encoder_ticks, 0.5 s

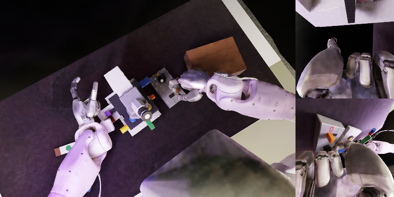R joints 5 -64 62 120 -105 9 -20, 364 -155 79, 6 50 -87, -98 20 4, 0, tips -48 -92 188, -44 -94 188, -28 -76 100, -9 -79 93, 9 -87 83. L joints 60 -40 -3 85 4 -35 29, 546 91 135, 56 -83 6, 67 41 -62, 95, tips -66 44 197, -67 156 197, -23 75 103, -3 77 97, 16 85 87. Camera 247 38 952, 17 -11 -98, -54 -84 0
2108,1318,2748,3409,853,2148,1821,0,-48,-92,188,-44,-94,188,-28,-76,100,-9,-79,93,9,-87,83,2730,1597,2016,3015,2093,1652,2376,95,-66,44,197,-67,156,197,-23,75,103,-3,77,97,16,85,87

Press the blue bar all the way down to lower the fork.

2267,1471,2720,3274,706,2256,1988,0,-48,-92,188,-44,-94,188,-28,-76,100,-9,-79,93,9,-87,83,2730,1597,2016,3015,2093,1652,2376,95,-66,44,197,-67,156,197,-23,75,103,-3,77,97,16,85,87
